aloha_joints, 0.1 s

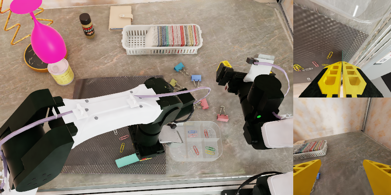R joints 4 89 14 60 11 10, 365 -309 107, 96 -12 -25, -15 -98 -12, 93. L joints -58 122 91 -76 8 15, 139 0 45, -25 18 -95, -94 -27 19, 1. Camera -21 -11 703, 45 -1 -89, -5 -100 -1
[-1.017, 2.129, 1.592, -1.318, 0.134, 0.255, 0.01, 0.066, 1.546, 0.238, 1.046, 0.184, 0.177, 1.00]

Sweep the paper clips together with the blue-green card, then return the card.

[-0.928, 2.159, 1.665, -1.333, 0.028, 0.355, 0.00, 0.066, 1.546, 0.238, 1.046, 0.184, 0.177, 1.00]
